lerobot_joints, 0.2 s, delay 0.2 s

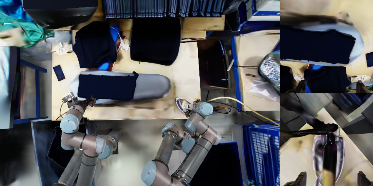R joints 48 -126 139 -102 -88 -88, 267 -353 156, 3 4 -100, -72 69 0, 87. L joints 71 -126 111 -101 -81 -15, 375 359 417, 47 1 -88, 2 100 1, 88. Camera 297 28 1543, 7 -1 -100, -6 -100 0
{"right_j1.pos": 47.7, "right_j2.pos": -126.4, "right_j3.pos": 139.0, "right_j4.pos": -102.4, "right_j5.pos": -87.8, "right_j6.pos": -87.9, "right_grip.pos": 100, "left_j1.pos": 71.1, "left_j2.pos": -125.6, "left_j3.pos": 111.3, "left_j4.pos": -101.5, "left_j5.pos": -81.1, "left_j6.pos": -15.3, "left_grip.pos": 100}

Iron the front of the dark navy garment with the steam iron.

{"right_j1.pos": 46.8, "right_j2.pos": -126.3, "right_j3.pos": 140.2, "right_j4.pos": -103.8, "right_j5.pos": -87.2, "right_j6.pos": -87.4, "right_grip.pos": 85, "left_j1.pos": 71.1, "left_j2.pos": -125.6, "left_j3.pos": 111.3, "left_j4.pos": -101.5, "left_j5.pos": -81.1, "left_j6.pos": -15.3, "left_grip.pos": 100}
